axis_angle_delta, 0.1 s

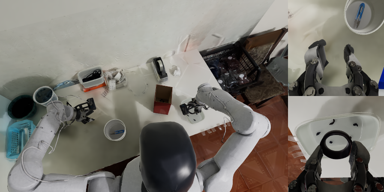R 423 -317 90, -1 8 -100, 98 20 0, 59. L 399 358 192, 15 -45 -88, -94 -33 0, 35. Camera 42 48 1188, 42 -3 -91, -9 -100 -1

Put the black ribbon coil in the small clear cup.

right position: -3.1 3.2 0.4; rotation: -0.03 -0.03 1.00 2.0; gripper: 5.3
left position: 0.0 0.0 0.0; rotation: 1.00 0.09 -0.03 0.1; gripper: 3.6
